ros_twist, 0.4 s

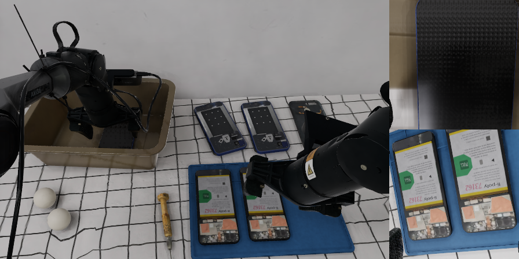R 287 -98 125, 35 22 -91, -14 -95 -29, 84. L 514 209 30, 24 1 -97, -1 -100 -1, 93. Camera 17 20 554, 69 1 -72, -1 -100 -2

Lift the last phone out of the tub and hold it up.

right_twist: {linear: {x: -0.001, y: -0.003, z: 0.005}, angular: {x: 0.03, y: 0.03, z: -0.02}}
right_gripper: {position: 0.084}
left_twist: {linear: {x: 0.001, y: -0.001, z: -0.008}, angular: {x: 0.00, y: -0.01, z: 0.00}}
left_gripper: {position: 0.094}
